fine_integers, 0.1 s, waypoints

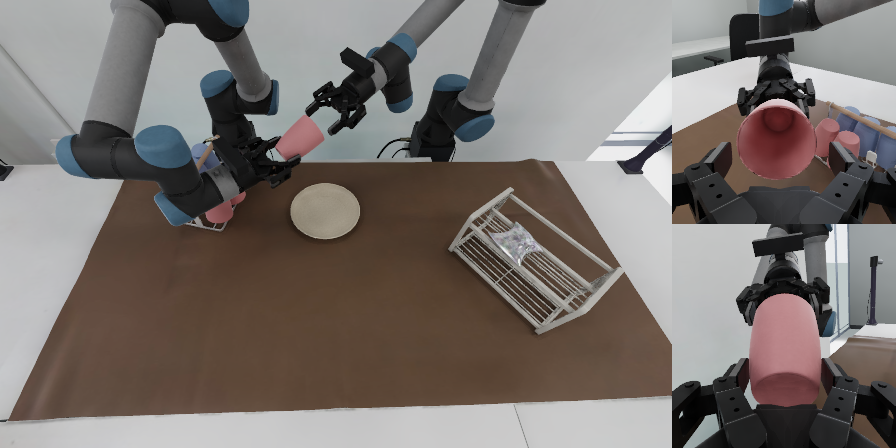R 424 -132 299, -66 75 -5, 75 65 -13, 63. L 357 -53 332, 57 -75 -34, -79 -61 0, 85. Camera 985 -38 801, -57 3 -82, 3 100 2
42355,-13242,29917,-7807,-14545,-5554,6267,35708,-5291,33226,19948,-9791,13977,8498

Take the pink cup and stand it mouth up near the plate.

42345,-13241,29934,-7809,-14600,-5480,2291,38462,-8232,31925,19935,-9717,14026,8499
